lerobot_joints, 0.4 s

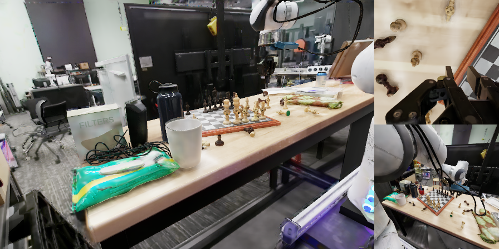R joints -23 1 -2 -119 3 122 -33, 510 -231 160, 2 1 -100, -9 100 1, 28. Camera -70 582 273, 82 -48 -31, -53 -84 -9
{"j1.pos": -23.1, "j2.pos": 1.0, "j3.pos": -2.1, "j4.pos": -118.6, "j5.pos": 2.9, "j6.pos": 121.9, "j7.pos": -32.6, "grip.pos": 32}

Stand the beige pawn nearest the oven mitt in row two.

{"j1.pos": -24.7, "j2.pos": 9.8, "j3.pos": -3.9, "j4.pos": -110.1, "j5.pos": 2.7, "j6.pos": 121.4, "j7.pos": -31.4, "grip.pos": 32}
